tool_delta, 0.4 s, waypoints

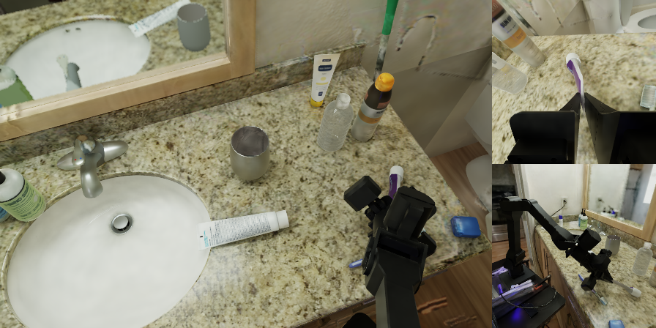R 286 714 336, 31 59 74, 71 38 -59, 2. Camera 758, 0 85 52, 100 1 0

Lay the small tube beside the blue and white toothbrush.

R495503501498499501498
